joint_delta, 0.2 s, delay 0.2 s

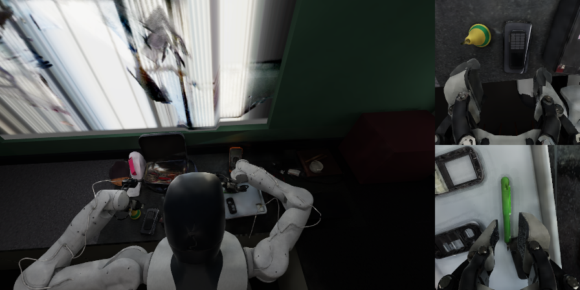R joints 6 -45 -10 -91 -10 -34 57, 451 -135 46, 5 37 -93, 99 -13 0, 23. L joints -48 8 25 -135 0 32 -87, 307 342 194, 30 -3 -95, -9 -100 0, 63. Camera -126 -67 1145, 65 -3 -76, -6 -100 -1

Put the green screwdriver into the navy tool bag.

R468490491519462498466503 L500500500500500500500501
